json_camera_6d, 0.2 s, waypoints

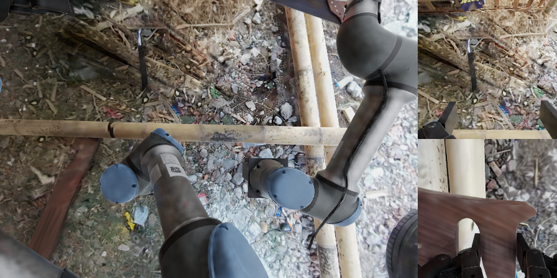R 690 -615 868, 0 7 100, 99 -12 1, 38. L -314 -255 358, 3 -42 90, 100 2 -2, 87. Camera 1128, -2 -8 -100
{"right": {"position": [0.690, -0.615, 0.868], "rotation": [-0.118, -0.991, 0.065, 0.993, -0.118, 0.005], "gripper": 0.038}, "left": {"position": [-0.314, -0.255, 0.358], "rotation": [0.009, -0.905, -0.425, 1.000, 0.021, -0.023], "gripper": 0.087}}

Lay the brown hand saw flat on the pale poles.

{"right": {"position": [0.690, -0.605, 0.958], "rotation": [-0.118, -0.990, 0.077, 0.990, -0.124, -0.070], "gripper": 0.000}, "left": {"position": [-0.314, -0.255, 0.358], "rotation": [0.009, -0.905, -0.425, 1.000, 0.021, -0.023], "gripper": 0.087}}
